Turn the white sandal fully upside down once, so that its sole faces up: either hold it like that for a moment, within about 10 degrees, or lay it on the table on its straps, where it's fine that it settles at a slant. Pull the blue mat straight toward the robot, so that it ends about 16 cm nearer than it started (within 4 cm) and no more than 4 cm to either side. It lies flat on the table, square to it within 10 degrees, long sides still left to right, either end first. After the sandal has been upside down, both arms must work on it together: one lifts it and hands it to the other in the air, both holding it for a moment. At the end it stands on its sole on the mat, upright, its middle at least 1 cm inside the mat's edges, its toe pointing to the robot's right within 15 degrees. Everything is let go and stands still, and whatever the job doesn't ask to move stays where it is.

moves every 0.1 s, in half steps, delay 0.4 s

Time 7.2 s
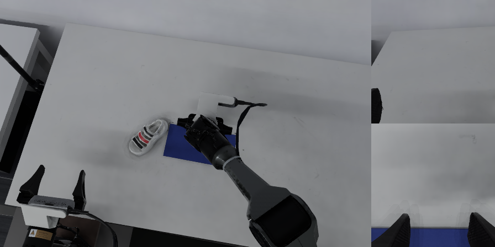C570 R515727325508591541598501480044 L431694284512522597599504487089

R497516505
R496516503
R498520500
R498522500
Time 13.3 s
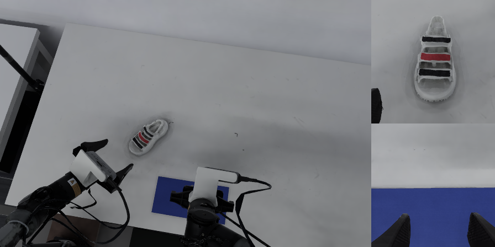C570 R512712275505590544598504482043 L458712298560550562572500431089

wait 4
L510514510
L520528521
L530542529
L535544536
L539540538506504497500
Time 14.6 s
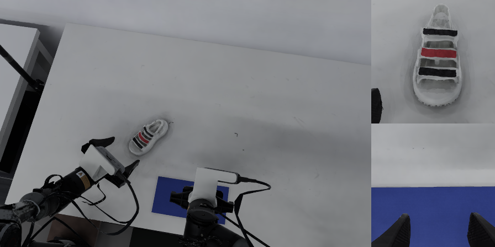C570 R512713275505590544598503482043 L462720303558553561573498432089

L534506518508506499500
L531502515508506499500
L524496510508506497500
L521494506508508497500
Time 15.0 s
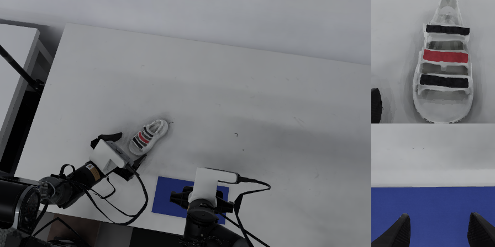C570 R512713275505590544598503482043 L465726308558553562574498433089

L523494506508508497500
L526494508508508497500
L526492508508508497500
L526492508508506497500
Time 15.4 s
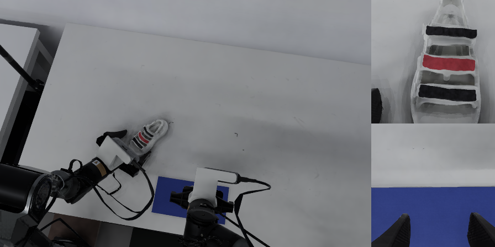C570 R512713275505590544598503482043 L468729311558553562574498433089

L523490504508506497500
L518488501508506497500
L516488497506508497500
L515486495506508497460
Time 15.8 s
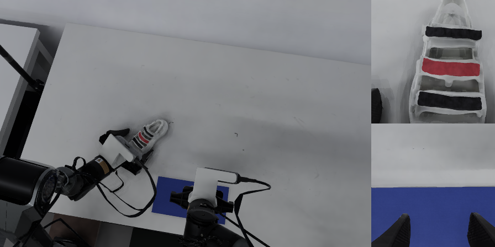C570 R512713275505590544598503482043 L469730313558553562574498432089

L515488495506508499460
L513488494506508499460
L513488496506506497460
L511488496506506497460
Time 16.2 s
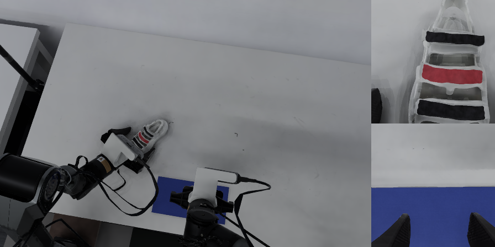C570 R512713275505590544598503482043 L470731314558553562574498433081

L508490499504504497460
L504492499
L502494500
L500496502
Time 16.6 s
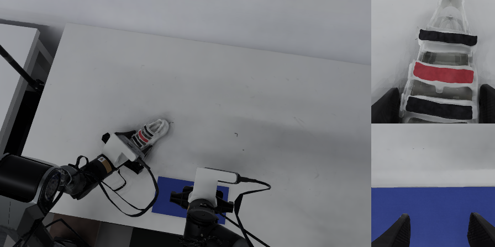C570 R512713275505590544598503482043 L471730313559552562573498431060

L500496502
L500496502
L500496500
hold
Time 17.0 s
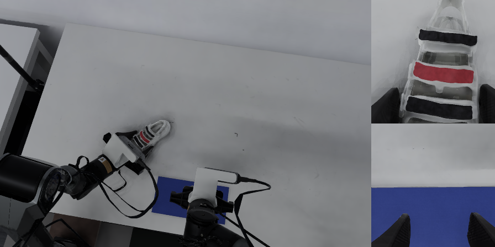C570 R512713275505590544598503482043 L472730313560551561572499430060

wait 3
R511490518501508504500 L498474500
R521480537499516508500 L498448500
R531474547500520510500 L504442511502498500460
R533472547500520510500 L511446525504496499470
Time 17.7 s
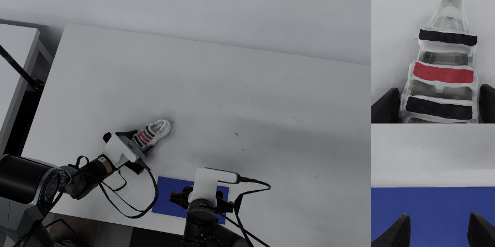C570 R512713275505590544598503482043 L472729313561551561571499430060

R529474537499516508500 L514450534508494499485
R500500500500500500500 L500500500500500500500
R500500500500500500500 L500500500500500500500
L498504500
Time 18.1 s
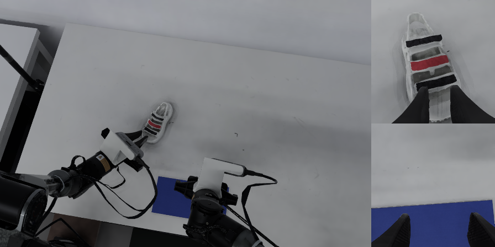C570 R515710281506589544596506474043 L473719314562547563571500430008

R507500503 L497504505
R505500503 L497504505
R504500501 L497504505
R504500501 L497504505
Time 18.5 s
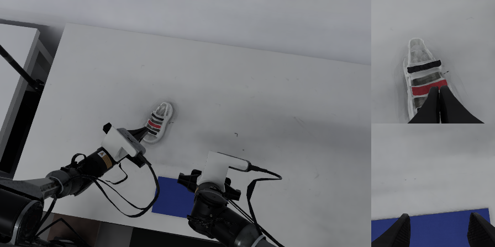C570 R516709283507589544596507471043 L475715316563543564571501430000

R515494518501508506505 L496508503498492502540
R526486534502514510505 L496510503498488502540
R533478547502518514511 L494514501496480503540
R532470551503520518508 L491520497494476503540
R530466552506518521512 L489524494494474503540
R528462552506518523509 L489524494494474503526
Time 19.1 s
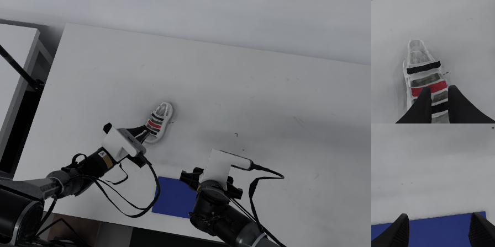C570 R518709285508589544595507468046 L476715316563543565572502430022

R528458552508516523513 L489524494494474503510
R526456552510514523509 L491524496494476503500
R511464537511508518500 L491522496496482503500
R506464533511506518509 L491520496496484503500
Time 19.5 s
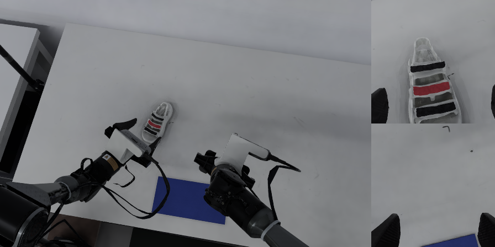C570 R526706293509590543589512456061 L476716316555543572579501439083

R506464531511504518509 L493518495496486503500
R506462535513506518500 L493518493496488503500
R501466528513502516500 L493516495496490503500
R496468525513502514508 L495516497498492502500
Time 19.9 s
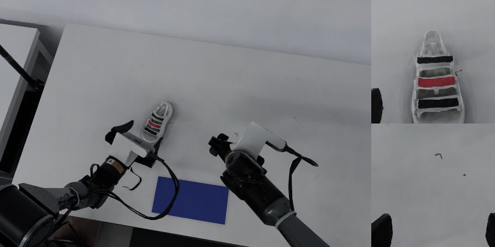C570 R532702300507589544583519448074 L476717316546544577586501449088

R494468523511500514508 L495516497499494504500
R492468524511500514500 L497514496499496504500
R492468524513500514500 L497512496
R492470522513500514500 L499512496498496502500
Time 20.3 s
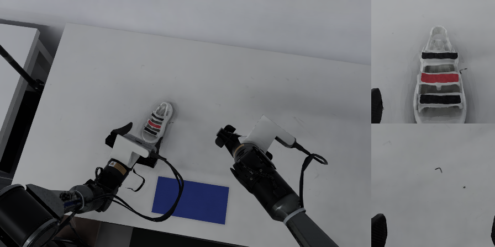C570 R536700303506589546579524444082 L475718315540544580589500455088

R492468522513500514500 L499512496
R492468522513500514500 L500512498499496504500
R487470519512498512500 L498510498
R485474517512496510500 L500510500
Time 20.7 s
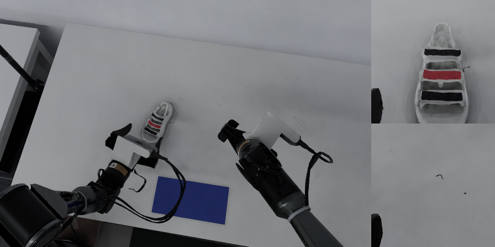C570 R538698305505588547577526442088 L475719315538545581591500458088

R482476515510496510500 L500508500
R482476513510496510500 L502508500
R482476513510496510500 L502506500
R482478513510496510500 L502504500
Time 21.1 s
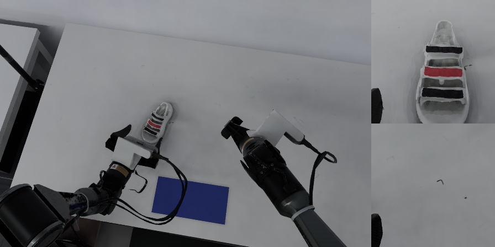C570 R539697306505588548576528441088 L475719315536545582592501460088

R486482511510496508500
R489488508507498505500
R494494503
hold
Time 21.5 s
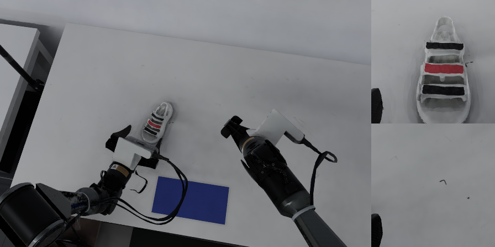C570 R538696307503587549576530442088 L474720314535546582591502460088

hold
hold
hold
hold
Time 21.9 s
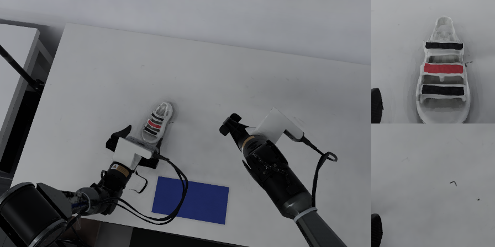C570 R537694308500586552575534444088 L475720315535546582591502460088

L508514511
L516526521
L513522518
L514518520501500496500
L512516522
L511516526
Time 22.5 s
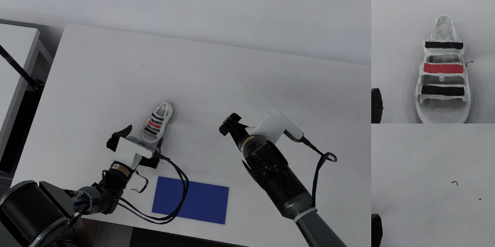C570 R537694308500585552575535444088 L475722315535546582591502460088

L508512523
L503506516
L501502514
L501502516
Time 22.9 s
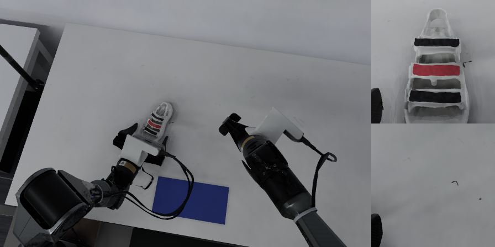C570 R537694308500585552575535444088 L478726318536546581591503459088

L503502518
L503502518
L503502518
L501498514
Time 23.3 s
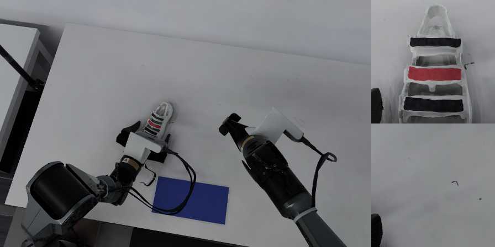C570 R537694308500585552575535444088 L480728321536546581591503458088

L499494508
L497492507
L497492505
L497492505
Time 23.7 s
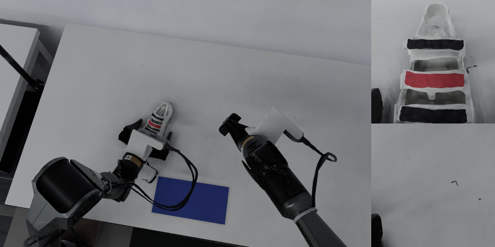C570 R537694308500585552575534444088 L481730323536546581591503458088

L497492505
L497494505
L498494502
L500494502
L500494502
L500494500
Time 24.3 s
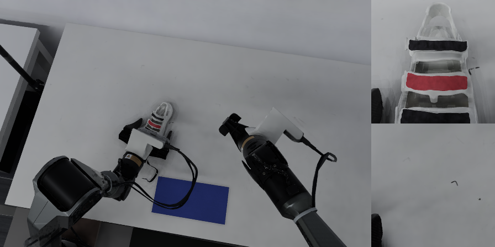C570 R537694308500585552575534444088 L480730323536546581591502459088

L500494500
hold
hold
hold
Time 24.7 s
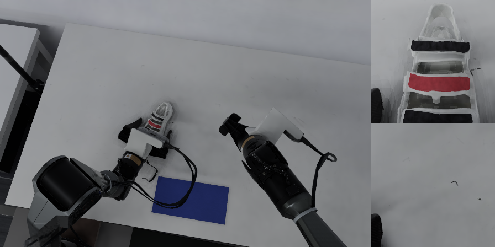C570 R537694308500585552575534444088 L480730324536546581591501459088

hold
L500500500498502500460
L500500498498502500460
L500502498498502500460
L499506496498502500460
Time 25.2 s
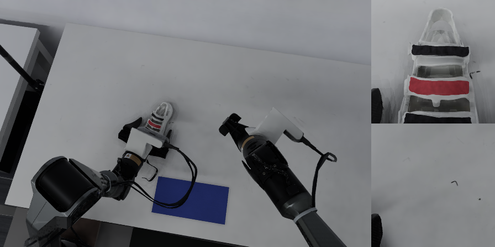C570 R537694308500585552575534444088 L480729324536545582591501459088

L500506498498500500460
L500504498498500502460
L498504498
L498504498
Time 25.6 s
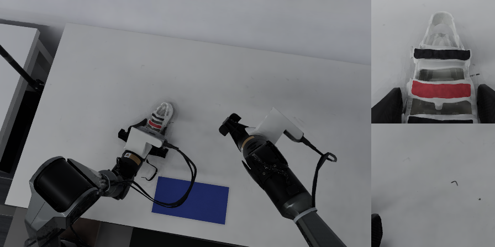C570 R537694308500585552575534444088 L480729324537545582591501459057

L498504498
L498504498
L498504498
L498504498
L498504498
L498504498
L498504498
L498498498
L500494498
L500486498
L500480498
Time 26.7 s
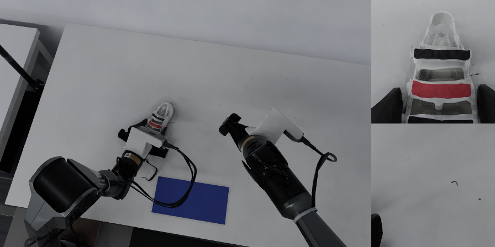C570 R537694308500585552575534444088 L481729324537545581591501458057

L502482500
L504484501
L505486503506502497490
L505486505505502495490
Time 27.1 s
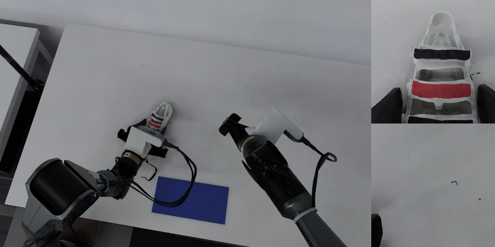C570 R537694308500585552575534444088 L480728324536547581591501459057

L505486505505502495490
L505486503506502497490
L507486503506502497490
L505486503506500497490
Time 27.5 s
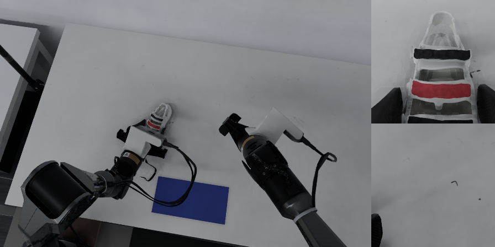C570 R537694308500585552575534444088 L480728323535548580591501459057

L503490504
L503494504
L502496502
hold
hold
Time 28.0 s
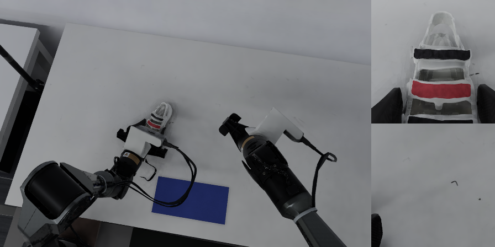C570 R537694308500585552575534444088 L480727323536547581591501459056

R505494505 L502474500
R508490511503502504500 L502448502
R511486514503504504500 L508432511504502497490
R511480516505506505500 L514428522509504496490
R509478517505506507500 L520428531513506494490
